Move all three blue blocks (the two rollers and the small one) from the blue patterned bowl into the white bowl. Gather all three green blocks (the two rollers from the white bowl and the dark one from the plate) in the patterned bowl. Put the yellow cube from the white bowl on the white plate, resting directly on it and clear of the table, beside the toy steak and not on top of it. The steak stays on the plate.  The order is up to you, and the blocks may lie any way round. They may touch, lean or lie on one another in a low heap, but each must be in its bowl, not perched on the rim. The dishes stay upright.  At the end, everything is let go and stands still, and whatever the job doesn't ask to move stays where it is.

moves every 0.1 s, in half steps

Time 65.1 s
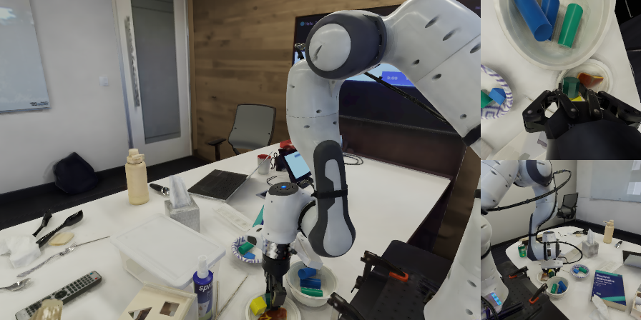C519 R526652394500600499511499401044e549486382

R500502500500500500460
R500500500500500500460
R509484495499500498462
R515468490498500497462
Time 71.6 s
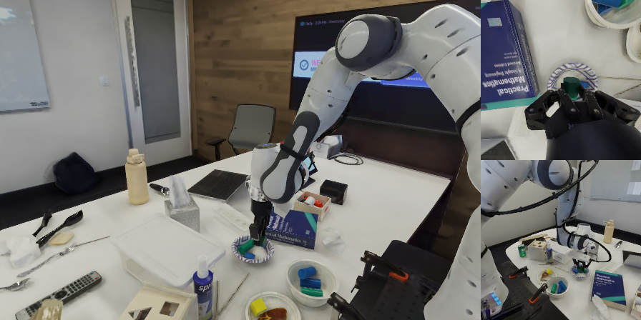C519 R521643447501600499454500411038e573487403

R497534502
R497540502
R495542503
R495540503
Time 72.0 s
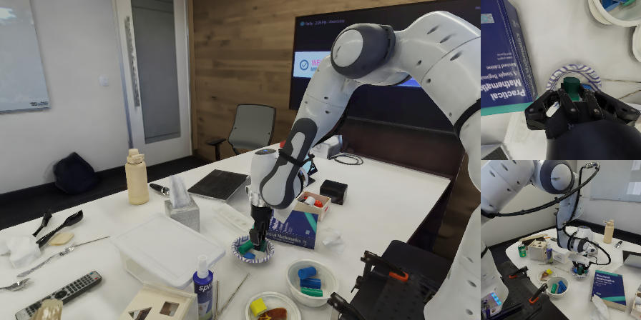C519 R521648447501600499454499411038e571490404

R493538504
R494528506
R494520506
R494512506502500503514
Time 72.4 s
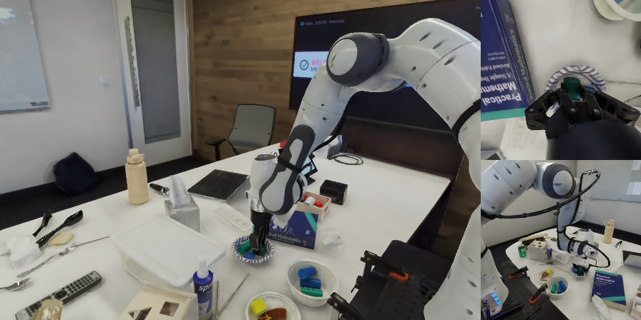C519 R521652447501600499454499411038e570494405

R496506505502500503506
R496502505502500503506
R495502503
R497502502
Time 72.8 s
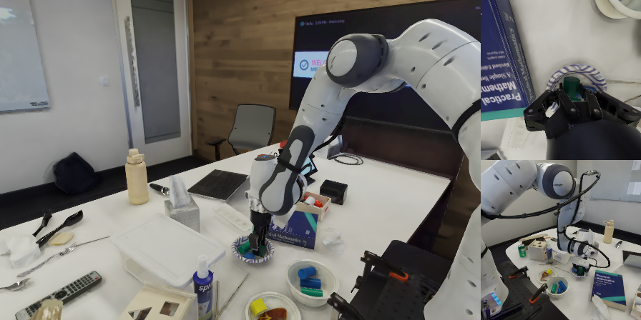C519 R521652447501600499453499411044e570494405

R497502502
hold
hold
hold
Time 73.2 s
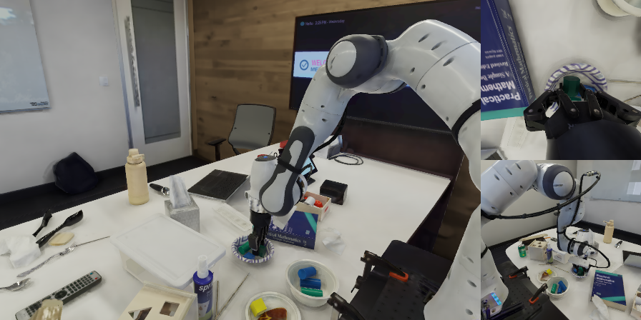C519 R521652448500600499453499411044e570495406

hold
hold
hold
hold
hold
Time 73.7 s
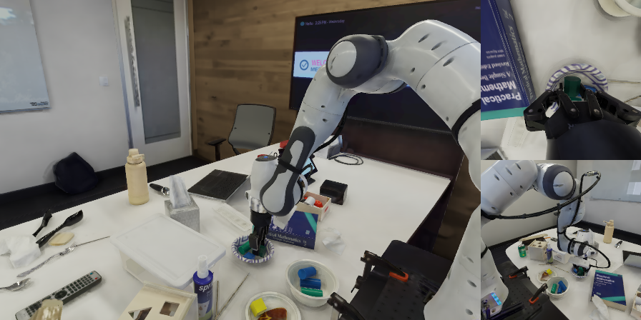C519 R521653448500600500454499411044e570495406

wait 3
R504484491
R509468484496502497500
R508440482495494498500
R507412480495488498500
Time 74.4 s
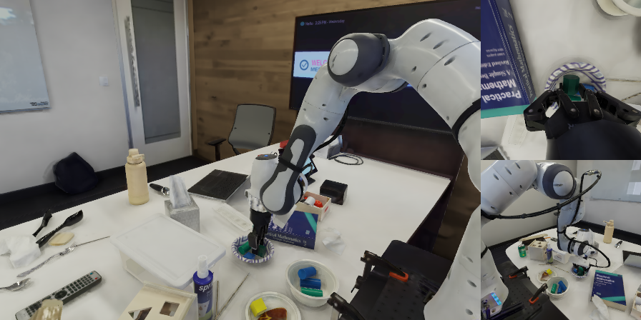C519 R520651448499600499454499411044e571494406

R506396478493466499500
R507392476489448501500
R507414471487428505500
R505440468487414509500
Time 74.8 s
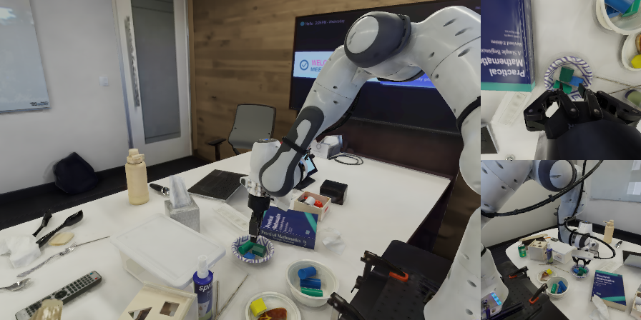C519 R517639447496600496472495404044e579486405

R502466467488406511500
R497482465488400516500
R490492465489398517500
R483500466489398522500
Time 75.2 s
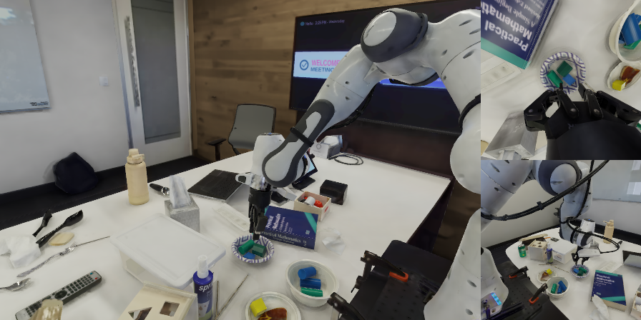C519 R515634444490599488526491404044e590487409

R479504470490400524500
R477504474491404525500
R478506480493414524500
R479506482495424523500
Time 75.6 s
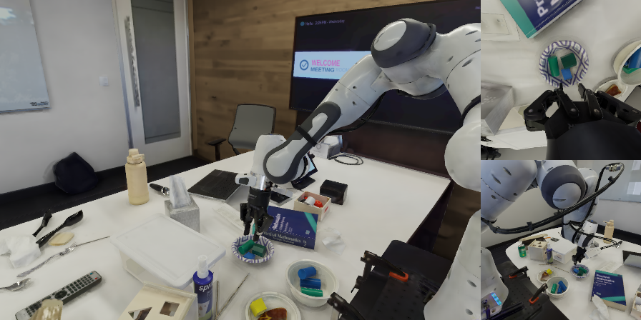C519 R512634441485597480566495425044e598492413

R482518485496442518500e517540518
R487528484496454514500e504540516
R491538487497470506500
R492544486497480502500
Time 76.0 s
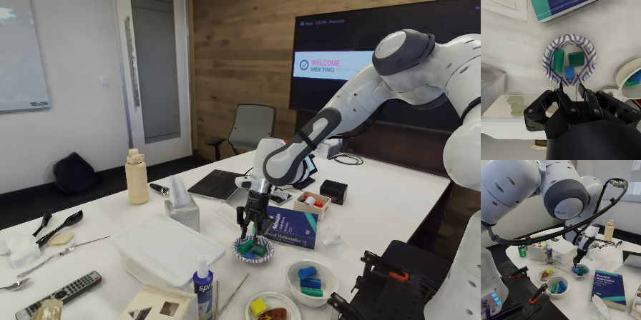C519 R511637440482596477579501439044e600497415

R495546491497486499500
R499546494499490498500
R498538497499490498500
R498530497501492497500
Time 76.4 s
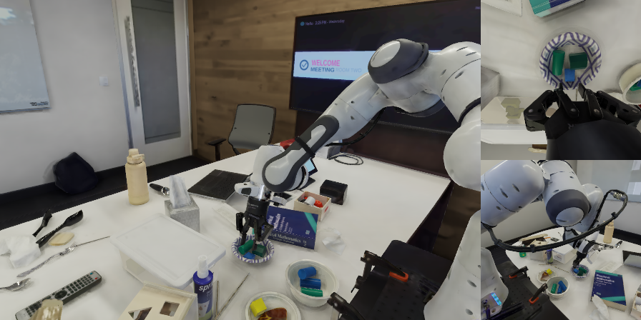C519 R511642439482595475581500441044e599502417

R496520497501492497500
R499512498501492497500
R499508498501492497500
R499506498501492497500
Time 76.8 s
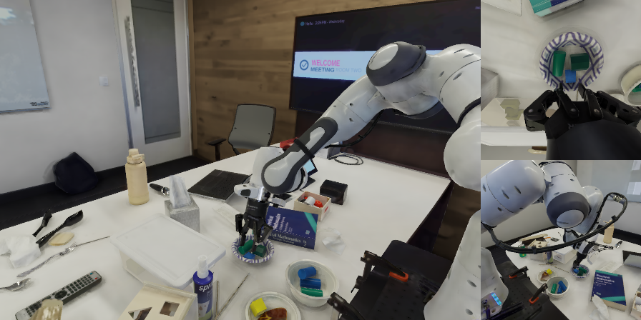C519 R510644439482595475581500441044e599503417

R501508497501492497500
R500508496501492497500
R502506495501494497500
R500504496
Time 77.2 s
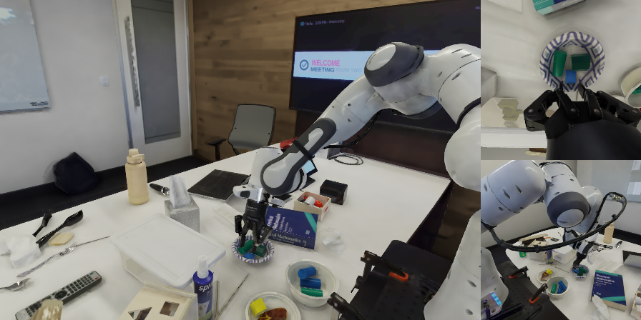C519 R510645439483595476582500443044e598503417

hold
hold
R504496500
R504496500
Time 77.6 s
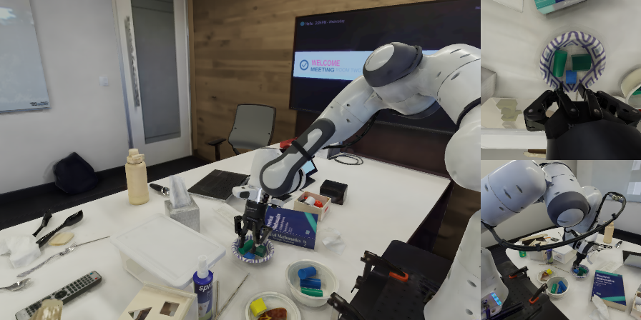C519 R510645439484596476583500444044e597503417

R503496498
R503496496
R501496497
R502496499
